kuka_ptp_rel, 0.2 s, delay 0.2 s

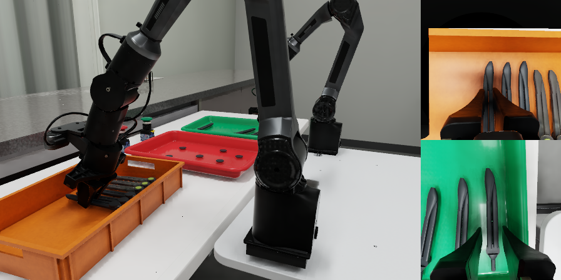R joints 4 80 -26 -19 45 112, 167 -330 21, 1 -21 -98, -100 4 -2, 27. L joints 3 104 -46 -8 12 4, 357 308 20, 42 4 -91, 7 -100 -1, 12. Camera -89 745 293, 39 -88 -27, -91 -41 0

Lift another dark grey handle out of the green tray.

R: PTP_REL {A1 -0.16, A2 -0.45, A3 -0.17, A4 0.37, A5 0.46, A6 -0.51}
R: GRIP(5.8)
L: PTP_REL {A1 -0.13, A2 0.03, A3 -0.06, A4 1.82, A5 0.07, A6 -1.96}
L: GRIP(27.5)
